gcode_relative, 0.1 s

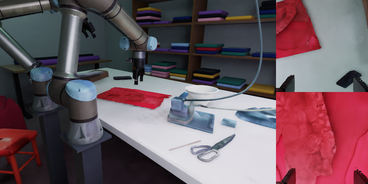R 522 -38 116, 2 3 -100, 92 38 3, 88. L 378 300 414, 47 3 -88, -4 100 1, 88. Camera -328 -879 411, 68 68 -29, 71 -71 0

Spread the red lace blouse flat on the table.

T1 G91 G1 X-1.9 Y7.3 Z-7.6 A-0.3 B0.4 C-1.3 S87.6
